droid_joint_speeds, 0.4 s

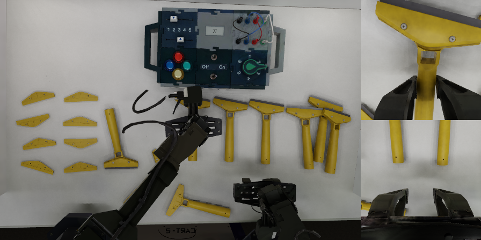R joints 21 -8 58 -1 42 -157, 193 -214 113, -1 0 -100, -2 -100 0, 44. L joints -43 41 -3 0 52 -46, 345 -40 45, 0 -1 -100, 3 -100 1, 22. Camera 431 -9 875, -8 1 -100, 0 -100 -1

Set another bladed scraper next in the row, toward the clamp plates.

[0.00, 0.00, 0.00, 0.00, 0.00, 0.00, 0.38, 0.00, 0.06, 0.00, 0.00, -0.07, -0.01, 0.83]
